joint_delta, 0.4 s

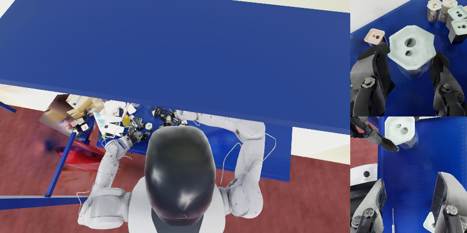R joints 8 -65 -19 -82 10 -22 33, 436 67 199, -2 72 -70, 95 -21 -25, 55. L joints 91 -60 -82 -105 66 -35 -17, 431 154 153, 62 -70 -35, -76 -65 -5, 43. Camera 26 -4 1217, 41 -1 -91, -5 -100 -1

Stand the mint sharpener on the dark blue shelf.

R503598520445481465525501 L585507422480508553542493
